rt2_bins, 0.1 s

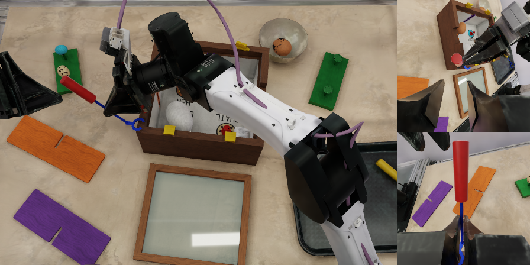R 349 176 173, -17 94 -28, 95 8 -30, 4. L 333 265 256, 60 -64 -49, -29 -74 61, 36. Camera 0 2 855, 40 0 -92, -1 -100 0

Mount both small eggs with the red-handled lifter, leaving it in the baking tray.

0 128 129 128 128 128 128 255 128 128 128 128 128 128 154
